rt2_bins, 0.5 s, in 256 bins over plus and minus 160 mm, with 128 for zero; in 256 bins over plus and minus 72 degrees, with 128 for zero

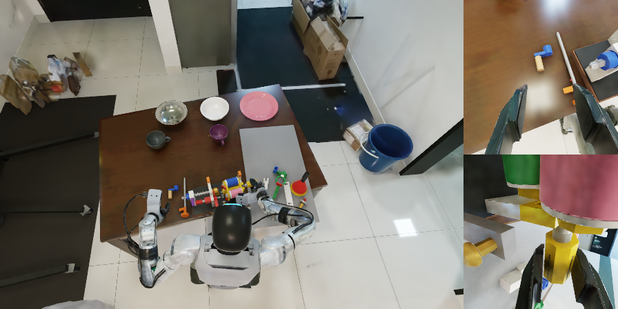R 355 -78 87, 79 39 -48, 47 13 87, 27. L 207 297 150, 79 -6 -62, -7 -100 1, 49. Camera -181 -16 1235, 51 3 -86, 7 -100 0

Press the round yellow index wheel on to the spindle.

0 130 125 130 128 127 127 205 128 128 128 128 128 128 96
